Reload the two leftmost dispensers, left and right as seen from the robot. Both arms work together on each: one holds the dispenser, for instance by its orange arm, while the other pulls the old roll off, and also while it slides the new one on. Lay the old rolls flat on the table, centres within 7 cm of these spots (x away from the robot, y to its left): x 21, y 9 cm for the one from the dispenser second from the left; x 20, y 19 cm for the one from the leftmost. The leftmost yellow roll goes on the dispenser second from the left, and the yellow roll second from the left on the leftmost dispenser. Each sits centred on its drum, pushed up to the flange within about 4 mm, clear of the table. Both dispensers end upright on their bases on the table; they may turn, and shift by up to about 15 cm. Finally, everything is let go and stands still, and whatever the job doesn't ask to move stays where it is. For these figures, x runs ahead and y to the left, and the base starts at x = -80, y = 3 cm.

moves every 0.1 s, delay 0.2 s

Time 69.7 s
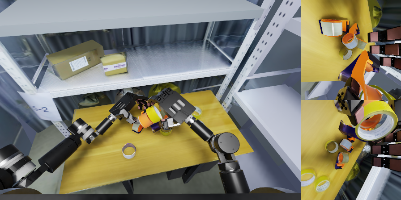C547 R515653369410543502504504600063e583649248 L491672383596483478473465410055e387641290 E500548

R500502502
R500502502
R498501500
R498501500
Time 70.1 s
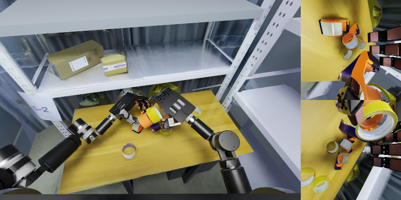C547 R515654370410543500502505600063e586649251 L491672383596483478473465410055e387641290 E500548

R498502500e507502503
R498502500e508502503
hold
R499501500
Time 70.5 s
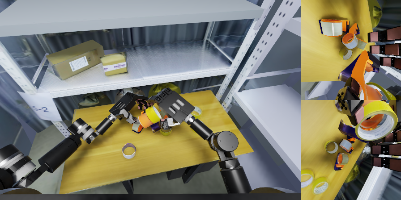C547 R514655370410543500502505600063e587650251 L491672383596483478473465410055e387641290 E500548

R498501499
R498501499
R498501499
R498501499
